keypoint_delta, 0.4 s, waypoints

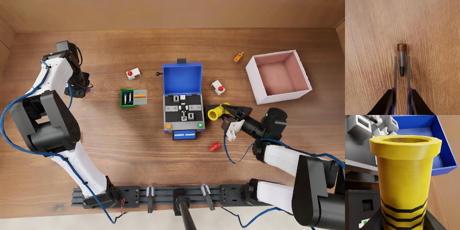R 194 693 243, -71 30 64, 19 -79 58, 34. L -377 738 338, -26 97 2, 13 2 99, 19. Camera 787, 0 95 31, 100 0 0

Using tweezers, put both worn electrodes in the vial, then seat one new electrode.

R500500500502490507497510492 L499456503495496507497499516
